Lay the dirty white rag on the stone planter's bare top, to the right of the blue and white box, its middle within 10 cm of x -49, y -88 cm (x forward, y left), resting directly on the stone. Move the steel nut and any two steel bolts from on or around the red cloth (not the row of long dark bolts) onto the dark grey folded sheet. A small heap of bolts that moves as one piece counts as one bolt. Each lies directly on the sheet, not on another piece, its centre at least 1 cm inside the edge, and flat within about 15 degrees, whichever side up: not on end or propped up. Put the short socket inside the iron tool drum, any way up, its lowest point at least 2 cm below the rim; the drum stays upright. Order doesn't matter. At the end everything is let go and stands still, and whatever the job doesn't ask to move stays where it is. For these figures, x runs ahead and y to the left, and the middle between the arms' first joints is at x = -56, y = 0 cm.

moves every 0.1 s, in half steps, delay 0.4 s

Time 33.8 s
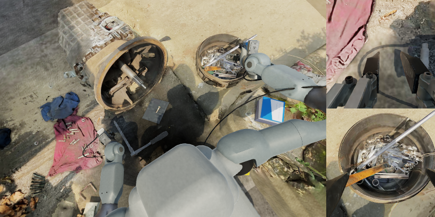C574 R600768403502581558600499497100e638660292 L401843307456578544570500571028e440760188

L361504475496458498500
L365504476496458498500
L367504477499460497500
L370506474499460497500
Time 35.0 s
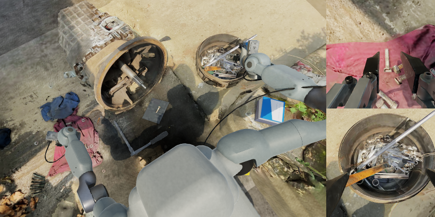C574 R600768403502581558600499497100e638660292 L332843295441581503507501600028e427754223

hold
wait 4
L500520500
L499542502
L503556497
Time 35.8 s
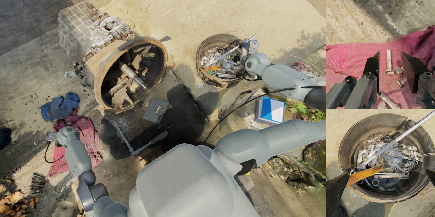C574 R600768403502581558600499497100e638660292 L333844295441581503506501600028e427754224

L502558494
L500548494
L500538494
L500526496
L502518496
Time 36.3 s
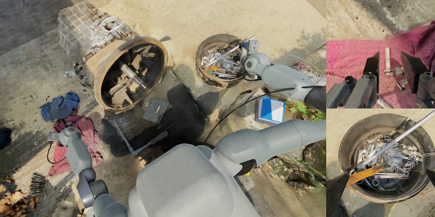C574 R600768403502581558600499497100e638660292 L332853296441581504506500600028e426752229

L502508496498500499472
L501504498498500499472
L500500500500500500483
L501500498500500500489
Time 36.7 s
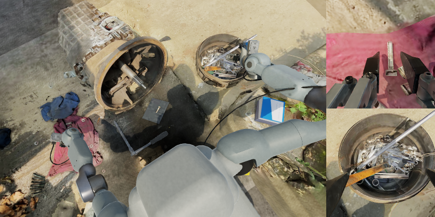C574 R600768403502581558600499497100e638660292 L332858296441581503506501600028e426751233

L501500498500500500489
L500500500500500500489
hold
hold
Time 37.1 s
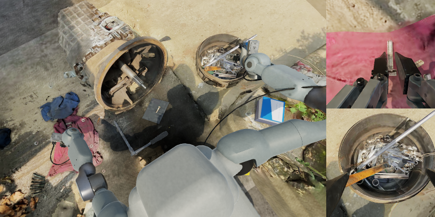C574 R600768403502581558600499497100e638660292 L332859296442581503506501600013e426750234

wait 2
L503478499
L504456500
L528426511502506501490
L551408519504512502490
L589432530506528502490
L614462532505540504490
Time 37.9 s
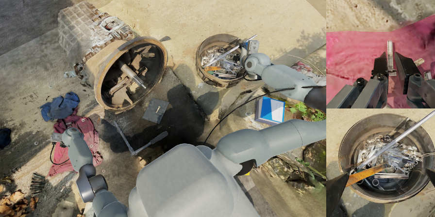C574 R600768403502581558600499497100e638660292 L333855294442581501506503600013e427753229

L633488525501544503490
L635496524501544503490
L633494525501542503490
L636496522502542501490
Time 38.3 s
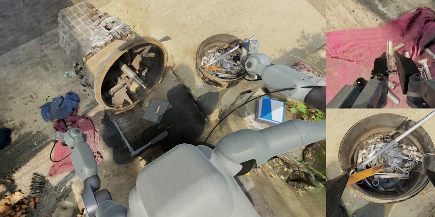C574 R600768403502581558600499497100e638660292 L349843298442581512522501597013e432758213

L636498522502540501490
L634498521501538503490
L636498526501538503490
L636498526500538500490
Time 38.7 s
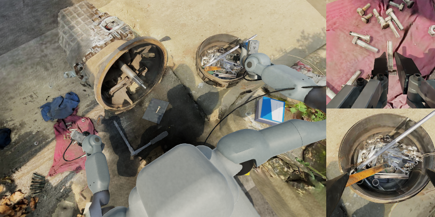C574 R600768403502581558600499497100e638660292 L375842303447580529550501586013e438761197

L634498532500540500490
L631498535501540503490
L629500538501542503490
L632502542500544500490
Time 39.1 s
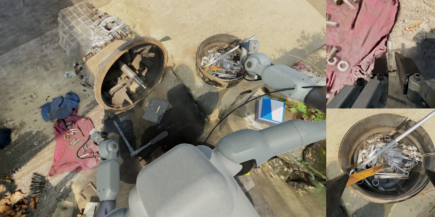C574 R600768403502581558600499497100e638660292 L402843307456579543571502570013e440760189

L624500551502544501490
L619498558503542499490
L615502563503542499490
L610504569503542499490
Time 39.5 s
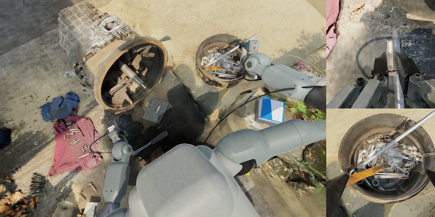C574 R600768403502581558600499497100e638660292 L428843315469578554589503546013e440760189

L606508572502540501490
L604510573502538501490
L591538562497534501490e496498594
L573564554493528501490e504496599
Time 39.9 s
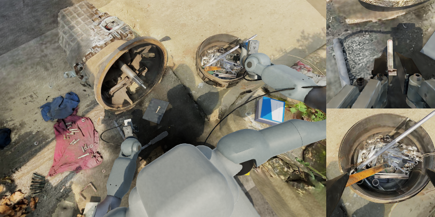C574 R600768403502581558600499497100e638660292 L452843328489577563599501516013e437760199

L539572531490514502490
L514566514490502502490
L501556503490500502490
L501544503493500501490e503494534
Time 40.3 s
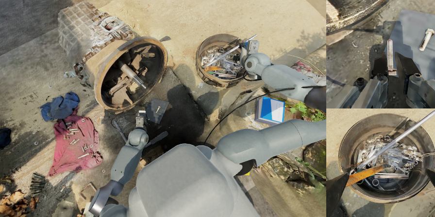C574 R600768403502581558600499497100e638660292 L473849342505577563600500492013e438761214

L497528503e495492528
L496518500
L498508499497500501514
L502502501499500502514
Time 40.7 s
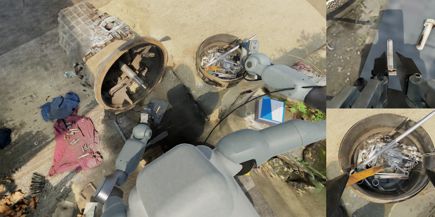C574 R600768403502581558600499497100e638660292 L476860345505581559600500491013e441761224

L502500501500500500511
hold
hold
hold
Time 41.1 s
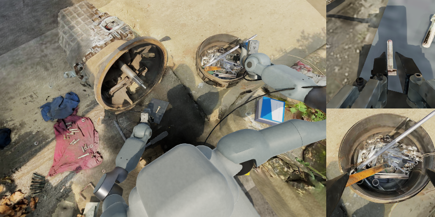C574 R600768403502581558600499497100e638660292 L475862345504581558600501491022e440760227

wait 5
L497476497502500501500
L493454495506500500500
L478422485513500499500
L463402469516498498500
L435420449510492498500
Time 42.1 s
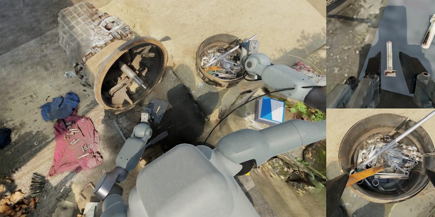C574 R600768403502581558600499497100e638660292 L474861344504581558600502491024e438759224

L419442438503486497500e444474416
L403470432501482498505
L400484433503484499505
L393492439500482500505
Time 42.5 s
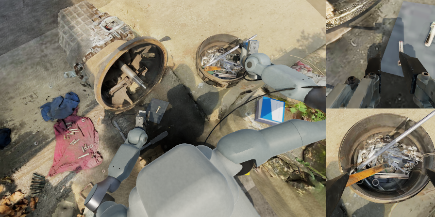C574 R600768403502581558600499497100e638660292 L465846337503576564600502494024e429757212

L385494448500480500500
L378494471502478501500
L371498481500476500500
L369500498500474500500e499496493
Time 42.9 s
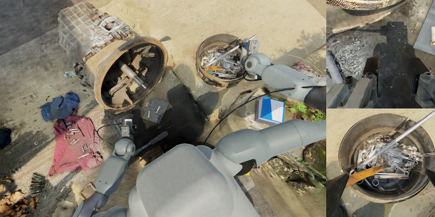C574 R600768403502581558600499497100e638660292 L443844322495577564600501507029e420751197

L362502508499472502500e502504505
L365504518498474499505
L366504527498476499505
L362502536499474502505
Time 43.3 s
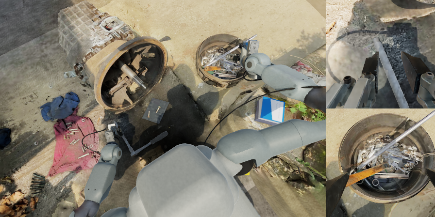C574 R600768403502581558600499497100e638660292 L417843319484576563597501523030e416747192

L367504540497474501500
L375506539497476501500
L375502539499476502500
L406504528498482499500
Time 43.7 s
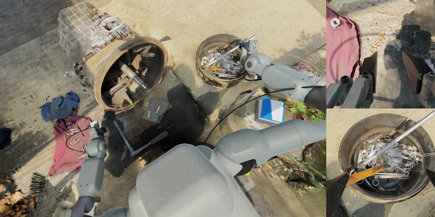C574 R600768403502581558600499497100e638660292 L391844323474577558591501541035e416748198

L431502519498486499500
L465502507500492500500
L490502502
hold
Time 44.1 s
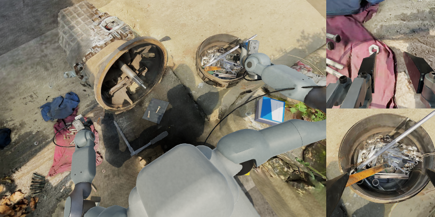C574 R600768403502581558600499497100e638660292 L369844331465578553584501554036e415748211

hold
hold
hold
hold
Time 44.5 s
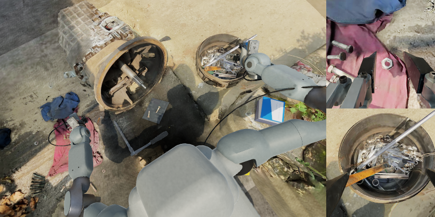C574 R600768403502581558600499497100e638660292 L364845332463578551582501557036e415748215

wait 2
L499522497500496500500
L498542495500492500500
L499554491497490501500
L497554492497490501500
L498546495
